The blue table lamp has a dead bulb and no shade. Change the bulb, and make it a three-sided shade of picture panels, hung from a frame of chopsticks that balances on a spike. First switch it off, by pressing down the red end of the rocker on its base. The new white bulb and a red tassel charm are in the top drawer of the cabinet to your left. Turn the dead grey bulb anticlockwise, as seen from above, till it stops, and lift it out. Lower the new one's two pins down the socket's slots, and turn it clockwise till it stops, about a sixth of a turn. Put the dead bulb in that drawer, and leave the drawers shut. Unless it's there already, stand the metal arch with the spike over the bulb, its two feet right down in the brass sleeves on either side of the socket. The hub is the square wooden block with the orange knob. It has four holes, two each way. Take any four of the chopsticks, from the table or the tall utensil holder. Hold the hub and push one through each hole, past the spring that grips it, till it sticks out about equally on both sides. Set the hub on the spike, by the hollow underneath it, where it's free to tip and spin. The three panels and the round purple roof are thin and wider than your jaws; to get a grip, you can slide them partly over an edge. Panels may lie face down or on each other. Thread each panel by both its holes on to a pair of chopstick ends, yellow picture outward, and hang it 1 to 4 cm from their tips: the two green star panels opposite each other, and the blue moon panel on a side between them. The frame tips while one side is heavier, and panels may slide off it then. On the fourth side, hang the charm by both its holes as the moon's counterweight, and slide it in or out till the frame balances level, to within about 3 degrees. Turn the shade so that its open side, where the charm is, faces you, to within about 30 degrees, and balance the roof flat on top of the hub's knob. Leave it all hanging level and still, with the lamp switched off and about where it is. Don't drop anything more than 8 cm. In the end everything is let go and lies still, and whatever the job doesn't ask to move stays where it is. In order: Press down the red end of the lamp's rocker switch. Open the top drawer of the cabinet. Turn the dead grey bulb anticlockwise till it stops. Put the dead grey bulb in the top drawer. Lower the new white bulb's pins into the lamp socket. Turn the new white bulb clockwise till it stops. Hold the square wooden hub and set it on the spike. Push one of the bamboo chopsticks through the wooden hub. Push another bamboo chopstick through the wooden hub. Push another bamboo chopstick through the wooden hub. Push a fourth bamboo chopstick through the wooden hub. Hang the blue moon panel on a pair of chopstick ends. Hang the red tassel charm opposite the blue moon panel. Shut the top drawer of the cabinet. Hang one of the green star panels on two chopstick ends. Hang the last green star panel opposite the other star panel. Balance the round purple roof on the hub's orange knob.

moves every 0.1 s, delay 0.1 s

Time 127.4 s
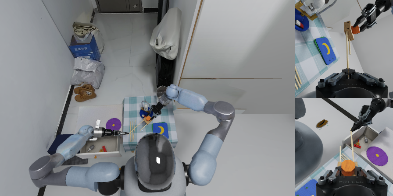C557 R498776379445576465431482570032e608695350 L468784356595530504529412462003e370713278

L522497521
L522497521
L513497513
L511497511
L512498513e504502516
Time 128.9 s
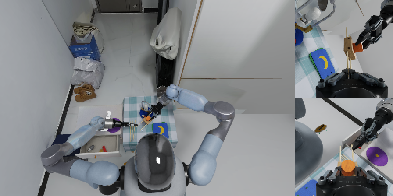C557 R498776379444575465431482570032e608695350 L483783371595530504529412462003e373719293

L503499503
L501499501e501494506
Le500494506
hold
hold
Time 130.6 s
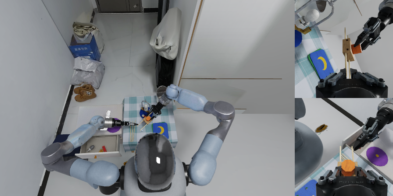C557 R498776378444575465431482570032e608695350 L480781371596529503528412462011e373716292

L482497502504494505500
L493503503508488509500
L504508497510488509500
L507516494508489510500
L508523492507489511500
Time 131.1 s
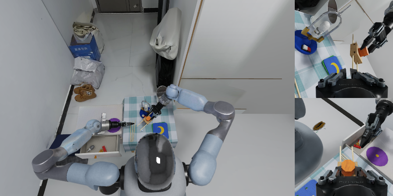C557 R498776378444575465431482570032e608695350 L474784374588541525548423458011e370711283

L508527491507489512500
L507532488505489512500
L506533487505489512500
L503533484504489512500
L501532482503489512500
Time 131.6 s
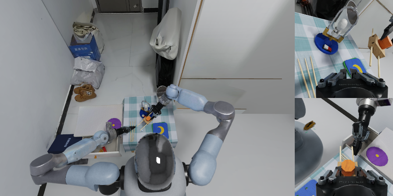C557 R498776378444575465431482570032e608695350 L474800372567555549573442464011e369711279

L498530480502489512500
L496528479502488512500
L493526479501488512500
L492524477500488512500
L489521480500488513500
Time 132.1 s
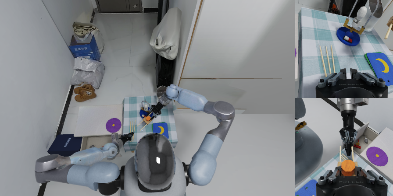C557 R498776378444575465431482570032e608695350 L468814366539566565592464482011e371718282

L490520480499488513500
L492518483499489513500
L494516486499490512500
L498510491500494507500
L499510494500495508500e513527508
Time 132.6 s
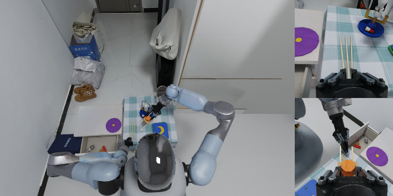C557 R498776378444575465431482570032e608695350 L463822359512571569599484500011e376731290

L496513496501494510500
L501512497501494509500
L499509497500497505500
L501507499
L499507499
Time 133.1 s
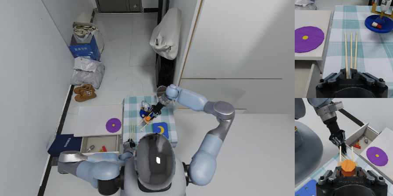C557 R498776378444575465431482570032e608695350 L462826358498571570600496507011e382741294

L499507499
L501507499e502507494
L500508499e502508493
L500507499
L500504500
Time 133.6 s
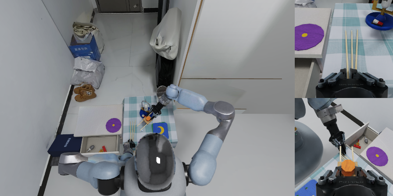C557 R498776378444575465431482570032e608695350 L461829358498572570600497507011e382742292

hold
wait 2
L500503500
L500505500
L500505499
L500505499
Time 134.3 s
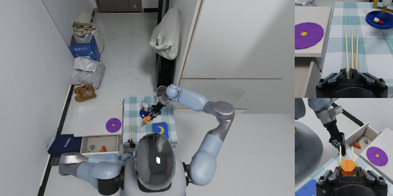C557 R498776378444575465431482570032e608695350 L462831358498571570600496507011e383743292

L500506499
L500506499
L500505499e502506495
L500503499e501505494
L499503498
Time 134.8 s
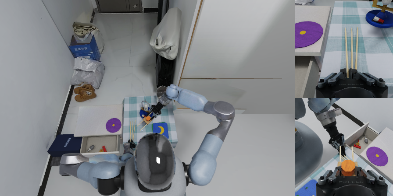C557 R498776378444575465431482570032e608695350 L462832359498571570600496507011e383744291

L499503498
L499503498
L499503498
L499503498
L499503498
L499503498
L499504498499500501489
L499505498499500501489
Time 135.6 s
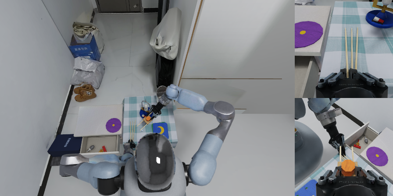C557 R498776378444575465431482570032e608695350 L462832359498571570600496507006e383745291

L497504498499499501495
L497504497
L497504497
L497504497
L497504497
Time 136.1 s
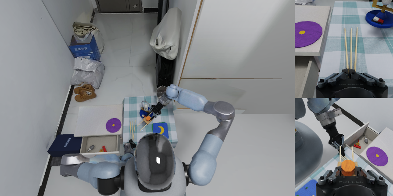C557 R498776378444575465431482570032e609695349 L463832359498571570600496507003e383745291

L497504497
L497504497
L497504497
R499498502498508500490 L499497499500500500498
R498496504497515499490 L500490500
R499495503496518499490 L500476500
R497494501496518500490 L501466502
R498495501496518500490 L503468499503499492498e487485483
R498495501496518500490e517507485 L504475496505498484498e483481473
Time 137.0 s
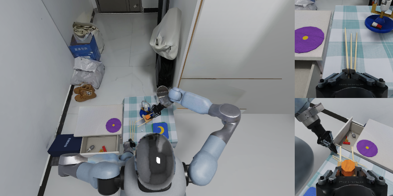C557 R497775382436574479457488589032e615695344 L463821359501570572599492507003e380741288

R498495502497518500490e517509485 L502485485504498482498
R497494501496518501490 L505486481504499482498
R497495500496517501490 L508489475502501482498
R497495502496517501490 L509491472502502482498
R498496502496518501490 L510492470501503482498
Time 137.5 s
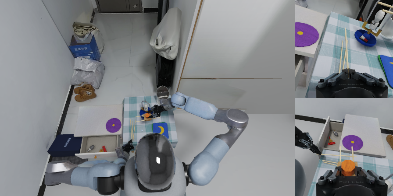C557 R496773385432574497489494599032e623697338 L468814351523559577591458505003e373729276

R499496502497518501490 L512494469500504482498
R499496501496518501490 L512492471500505483498e494480481
R499496502496517502490 L512493472500505483498e495483482
R499496503496517502490 L512492475500505483498
R500496503496518501490 L513491476499507484498
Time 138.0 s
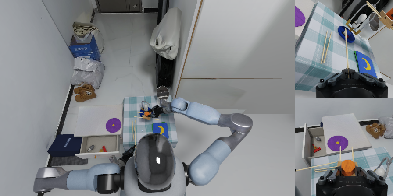C557 R496771389433573515524502597032e627699334 L477808338548545575572430496003e370719269

R499496499498510501490 L514488479499507484498
R498498497e499485501 L515487481498507484498
Re497480503 L516485483497508484498
L515483486497508484498
L515480491497508484498
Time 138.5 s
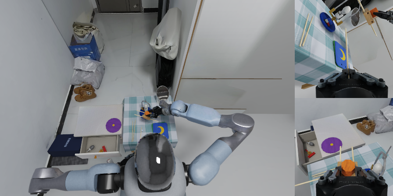C557 R496770389434573519532504595032e627696333 L487799328570529566546412490003e369714267

L514477495497508485498
Re497484503 L511474500497508485498
Re496481503 L509473503496508484498
L503472509496508485498
L499474512496507487498
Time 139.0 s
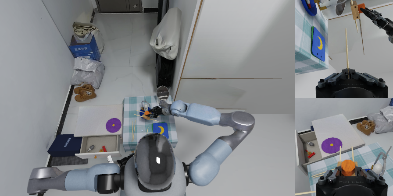C557 R495770389434573519532504595032e626692334 L494785327585510552515401493003e369711268

L497482511497504492498
Re497487502 L495488511498503495498
Re496484502 L493489510498503495498
L491490512499502496498
L493493509499501497498
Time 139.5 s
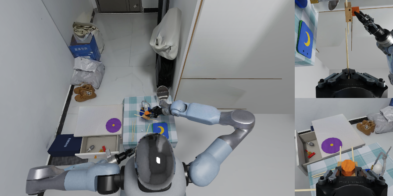C557 R495770389434573519532504595032e625688335 L491778331589501547503400497003e369709268

L494494507499501497498
Re497490501 L495495506
Re496488502 L495496506499501499498
L496495505499501498498
L496496505499501498498
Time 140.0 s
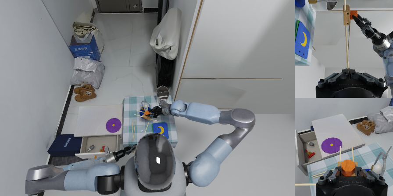C557 R495770389434573519532504595032e624685335 L489775334589498545498400499003e369708268

L497496505
L497497504
Re497492501 L498498502
Re497492501
hold
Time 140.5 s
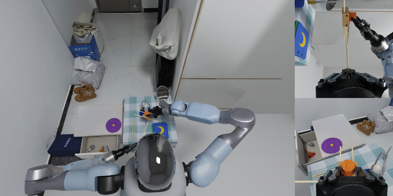C557 R495770389434573519532504595032e623684335 L488774335590498544498400500003e369707268

hold
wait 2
R500500497
R499500495
R499501494
R499501494499499500490
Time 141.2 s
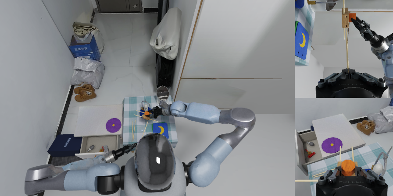C557 R495770387434573519532503595032e623683335 L488774335590498544498400500003e369707268

R499501494e499495500
R499501495e498493500
R499500497
hold
hold
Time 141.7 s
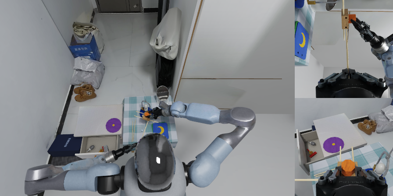C557 R495770386434573519531504595032e623681335 L488774335590498544498400500003e369707268

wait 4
R499500497
R499500495
R498500493
R498500495
R498500493
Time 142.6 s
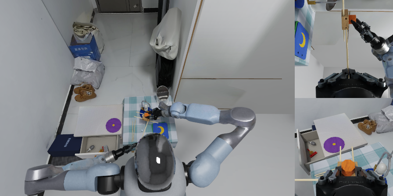C557 R494771385434573519532503595032e623681335 L488774335590498544498400500003e369707268

R497500491
R497500492
hold
Re499495500
Re499495500
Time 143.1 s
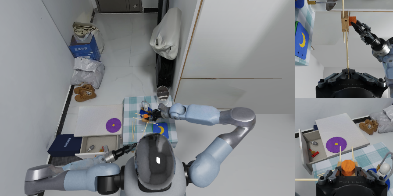C557 R493771382434573518531504595032e623681335 L488774335590498544498400500003e369707268

hold
hold
hold
L505500511
L509500522
L510500527
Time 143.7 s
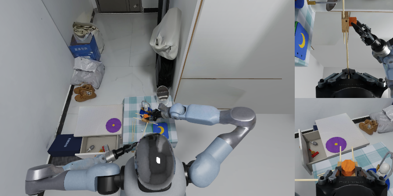C557 R494771382434573519531504595032e622680335 L490774339590498544497400501003e369709269

L508501528
L508501529
L508501529
L504500518
L504500517
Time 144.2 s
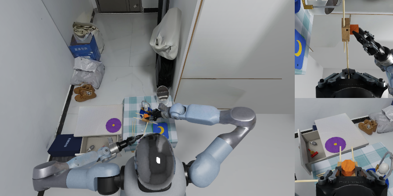C557 R494770383434573519531504595032e622680335 L494774351590498544497400500003e370717273

L505501518
L505500519
L502500512
L502500511
R498500496 L502499512
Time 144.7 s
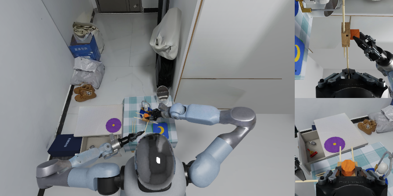C557 R494771384435573520532503595032e622680335 L496774356590498544497400501003e371721275

R497500495 L502499513
R497499493 L501499511e502509500
L501501507e502508499
L501501507
L501501507
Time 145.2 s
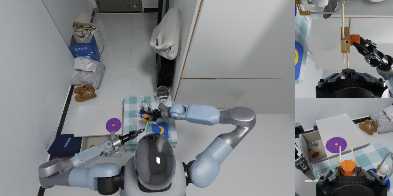C557 R493770382434573518531504595032e622680335 L497774361590498544497400500003e372724276

L501501506
L500501504
L500501503
L499500502
hold
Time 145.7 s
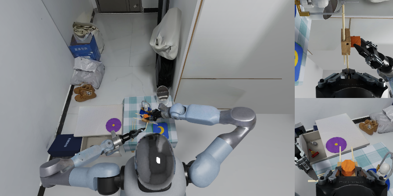C557 R494770382434573518531504595032e622680335 L497774362590498544497400500003e372725277

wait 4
L499501501500500499514
L500501501500500499509
L500501500500500500506
hold
hold
hold
L495501496
L490501494
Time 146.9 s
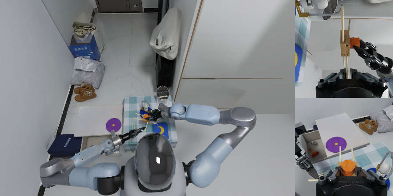C557 R494771382434573518531504595032e622680335 L496774363590497544497400499011e372724276

L482502490
L477502487
L493513499501499508500
L511524512503497515500
L517520514505497516500
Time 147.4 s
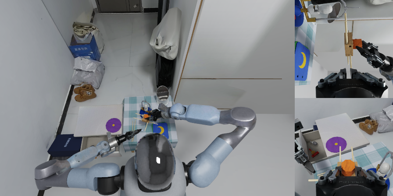C557 R494771382434573518531504595032e622680335 L492780362588507546509400498011e371720274

L512519510505498516500
L505520506504498516500
L502520504504497516500
L498521501504497516500
L497520498503497516500
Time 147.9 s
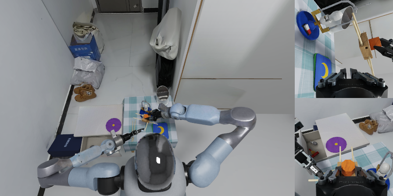C557 R494771382434573518531504595032e622680335 L493792366580530552539408492011e371723276

L493520497502497517500
L491519495503497517500e500503495
L488519495503497517500e500504494
L488520493502497516500
L487518493502497516500
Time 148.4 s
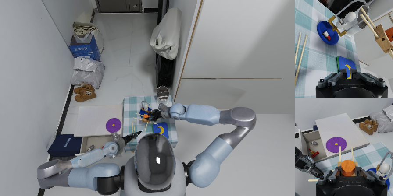C557 R494771382434573518531504595032e622680335 L486803366563551559567426492011e371723275

L486519491501497516500
L485518490501497516500
L484518490502497517500
L484518490502497517500
L485518489501497516500
